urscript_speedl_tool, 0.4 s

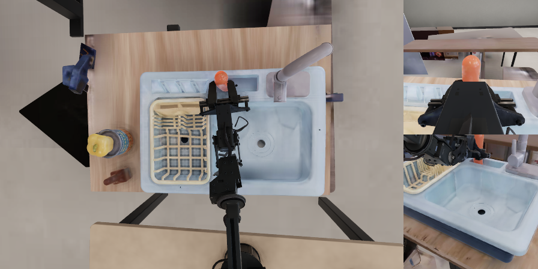R -42 654 67, -11 28 95, 99 4 10, 22. Camera 739, -13 99 -4, 99 13 0

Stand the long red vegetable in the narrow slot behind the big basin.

speedl(in_tool([0.001, 0.001, 0.001, -0.01, 0.01, 0.01]), a=5)
rq_move(53)
